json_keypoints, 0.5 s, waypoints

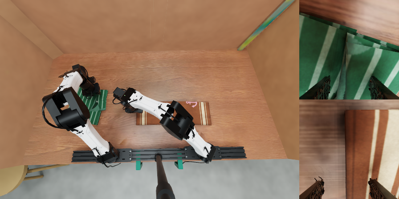R 264 127 26, 0 0 -100, -2 -100 0, 41. L 384 400 34, 0 0 -100, 22 -97 0, 42. Camera 67 35 782, 34 0 -94, -3 -100 -2
{"right": {"points": [263.8, 127.1, 145.9, 264.1, 157.7, 25.9, 262.9, 96.5, 25.9]}, "left": {"points": [384.0, 400.0, 154.3, 390.6, 370.0, 34.1, 376.7, 430.8, 34.4]}}

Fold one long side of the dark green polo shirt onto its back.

{"right": {"points": [260.2, 122.7, 133.9, 259.4, 142.0, 13.7, 258.4, 101.2, 14.1]}, "left": {"points": [378.3, 397.7, 141.0, 381.5, 366.9, 20.9, 369.0, 428.2, 21.1]}}
